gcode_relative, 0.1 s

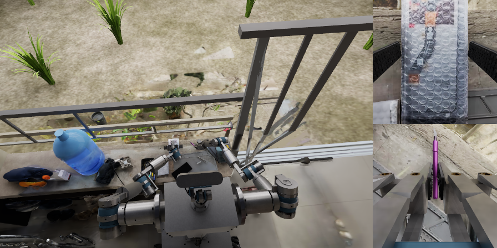R 600 -64 34, 38 32 -87, 64 -77 0, 7. L 614 123 23, 45 -1 -89, -1 -100 0, 91. Camera -151 49 1602, 53 -3 -85, -8 -100 -2

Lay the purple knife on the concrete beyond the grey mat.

T1 G91 G1 X-0.3 Y-0.3 Z-2.1 A0.0 B0.0 C0.0 S0.0
T2 G91 G1 X0.2 Y-0.1 Z-2.1 A0.0 B0.0 C0.0 S50.7
